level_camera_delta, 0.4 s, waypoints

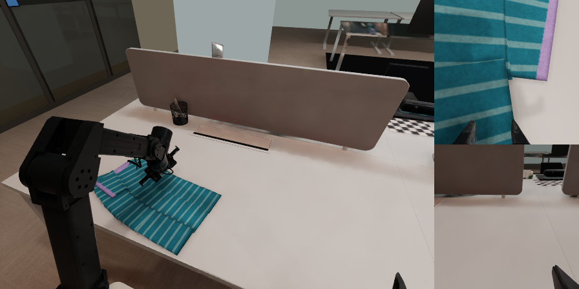R 376 436 156, 31 3 95, 95 2 -31, 87. L -199 559 589, -11 83 55, 67 -35 65, 27. Camera 603, 0 60 80, 100 0 0

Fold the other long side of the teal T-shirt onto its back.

R500500500500500500501 L499496503502500501501
